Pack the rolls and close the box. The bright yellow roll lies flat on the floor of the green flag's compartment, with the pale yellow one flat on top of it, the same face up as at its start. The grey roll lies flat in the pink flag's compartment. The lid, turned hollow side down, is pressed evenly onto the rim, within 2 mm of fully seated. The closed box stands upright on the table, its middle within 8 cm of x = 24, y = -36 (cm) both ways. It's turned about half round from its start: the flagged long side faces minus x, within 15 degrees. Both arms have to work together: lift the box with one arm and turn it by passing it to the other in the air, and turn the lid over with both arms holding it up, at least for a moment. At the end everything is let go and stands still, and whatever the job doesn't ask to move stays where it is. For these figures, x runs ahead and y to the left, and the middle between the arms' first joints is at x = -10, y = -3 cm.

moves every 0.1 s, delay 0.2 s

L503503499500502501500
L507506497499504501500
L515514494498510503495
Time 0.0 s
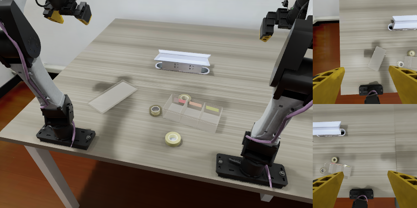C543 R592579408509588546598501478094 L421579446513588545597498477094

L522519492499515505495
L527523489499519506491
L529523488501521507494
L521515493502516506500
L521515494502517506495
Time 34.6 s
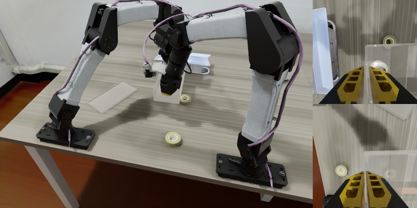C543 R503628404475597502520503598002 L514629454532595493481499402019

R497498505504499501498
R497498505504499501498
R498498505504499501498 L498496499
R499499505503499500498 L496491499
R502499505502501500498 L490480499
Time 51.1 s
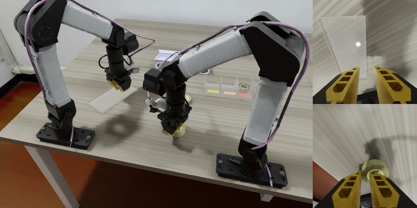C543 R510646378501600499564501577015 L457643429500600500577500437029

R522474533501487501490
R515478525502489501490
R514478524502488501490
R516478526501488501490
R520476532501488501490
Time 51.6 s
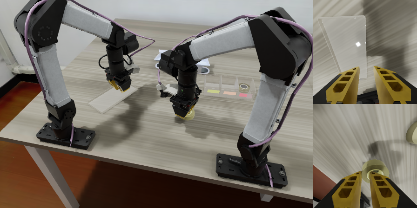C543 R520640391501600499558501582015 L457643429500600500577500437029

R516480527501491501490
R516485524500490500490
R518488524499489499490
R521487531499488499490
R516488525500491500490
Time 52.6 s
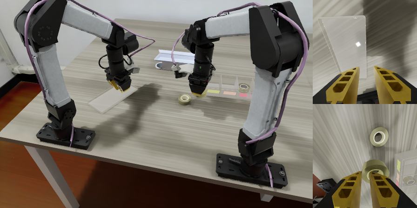C543 R535633413500600500542500591015 L457643429500600500577500437029

R517495527500489500490
R521496535500488500490
R517496526500491500490
R517497525499490500490
R518498526499489500490
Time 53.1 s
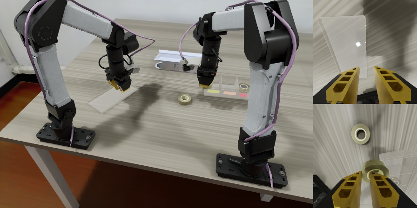C543 R543633426500600500534500594015 L457643429500600500577500437029

R518498531499489500490
R516499524499492500490
R514499517499493500490
R510500513499493500490
R508500514499494500490
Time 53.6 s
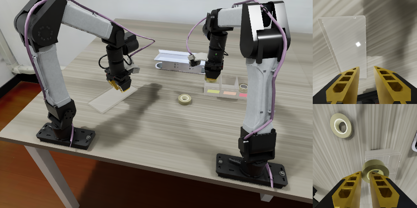C543 R551634437500600501526499597015 L457643429500600500577500437029

R507501513499495500490
R507500511499497500490
R507499508
R504498505
R502499505499498500490
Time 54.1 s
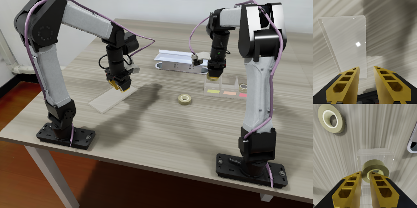C543 R554635442500600501520499598015 L457643429500600500577500437029

R503500505
R503501506
R504501506
R503499504
R501498503
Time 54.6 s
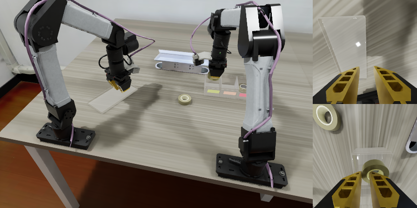C543 R556637444500600500519500598015 L457643429500600500577500437029

R500497502
R499497502
R499497501
R500497501
R500497500
R500498500
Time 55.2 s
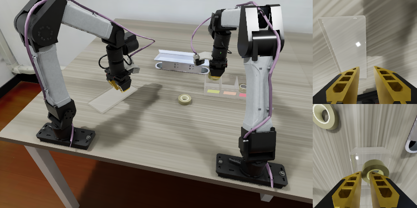C543 R556637445500600500518500598015 L457643429500600500577500437029

R500500499
hold
hold
hold
hold
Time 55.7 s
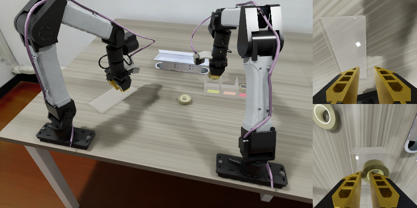C543 R556636445501600500518500598015 L457643429500600500577500437029

R498504499
R497508498
R497519499
R498528500
R499527501
R499525505
R499521507
R499518507
R499517505
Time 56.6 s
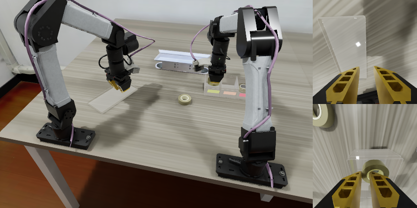C543 R557644444501600498518502598015 L457643429500600500577500437029

R500515503
R500514503
R499513502
R499514501
R499513500
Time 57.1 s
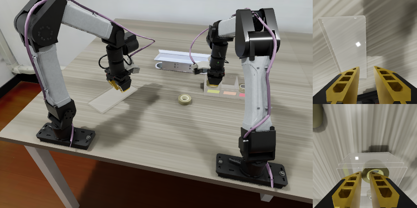C543 R556649446501600499518501598015 L457643429500600500577500437029

R499511500
R499508500
R499506500
R500505499
R500505499
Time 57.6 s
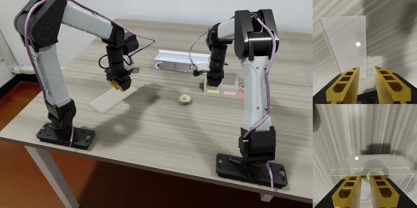C543 R556651447501600500518500598015 L457643429500600500577500437029

R499505499
R499504499
R500503499
hold
hold
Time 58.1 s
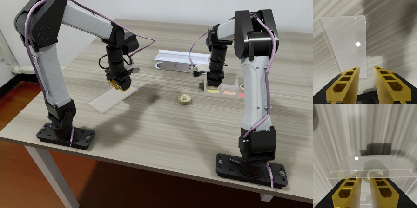C543 R556652446501600500518500598015 L457643429500600500577500437029

hold
R500500500500501500514
R500500500500501500508
R500500500500500500506
hold
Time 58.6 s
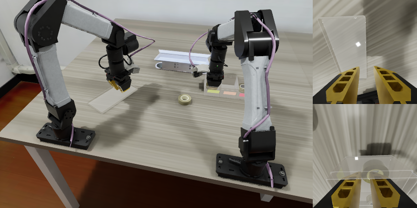C543 R556652446501600500518500598021 L457643429500600500577500437029

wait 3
R500496499
R500492499
R500480500
R500467500
R497452499
R493443496
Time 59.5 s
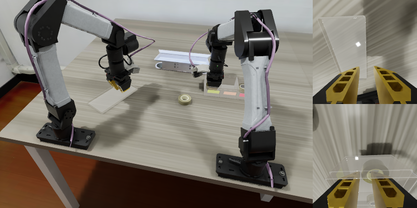C543 R556652446501600499518501598023 L457643429500600500577500437029

R484446486501501500504
R474450478
R476462479
R473477477502500500506
R473490473501501500506
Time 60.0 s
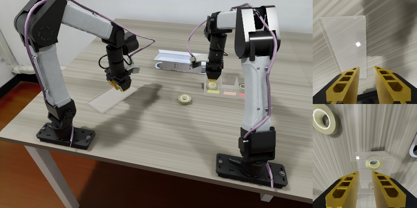C543 R552638444501600499518501598026 L457643429500600500577500437029

R471496472
R466497477504501501500
R465498482506502502500
R468499485507502502500
R476497493507502502500
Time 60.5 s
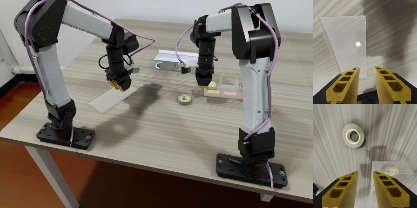C543 R541640432502600494517506598032 L457643429500600500577500437029

R479495496507502502500
R482494498507503503500
R483494496506502502500
R483494496506501502500
R485492498506501503500
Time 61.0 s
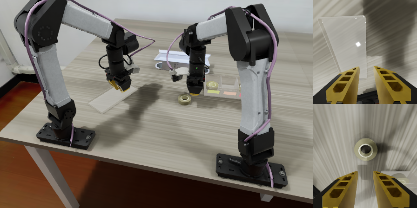C543 R533644426503600494518505598032 L457643429500600500577500437029

R487492499506501503500
R489490500506501503500
R489490500506500503500
R488490499505500503500
R488490499505500503500
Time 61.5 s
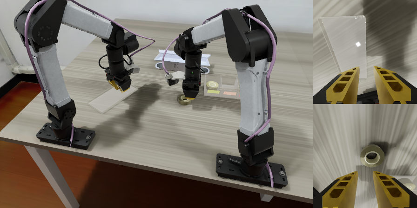C543 R529646423503600495519504598032 L457643429500600500577500437029

R490489501505500503500
R493489502505500502500
R494487503505500503500
R495487503505500502500
R495487503505499502500
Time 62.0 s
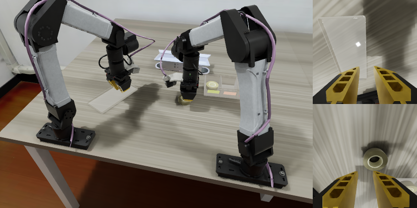C543 R527647422503600496519504598032 L457643429500600500577500437029

R495487503504499502500
R496489503504499502500
R498493503
R499497502
hold
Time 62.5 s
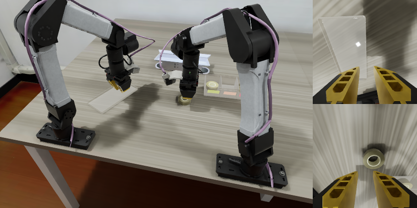C543 R526644422501600499519501598032 L457643429500600500577500437029

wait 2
R496505501 L499507499
R493509501 L498513498
R492514501 L497520496
R493518501 L496523495499501501500
R496522500 L497521496
R499524498497502499500 L499517498
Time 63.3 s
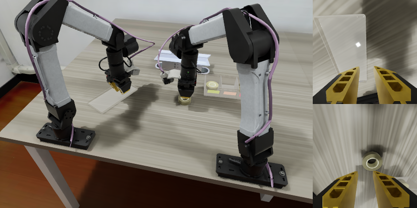C543 R523644423500600502518498598032 L457646429500600500577500437029

R500524497496501498500 L500514499
R500520497496501498500 L499511499
R500519497497501498500 L498512497
R501519497497501499500 L498512497
R502521496497501499500 L498513496
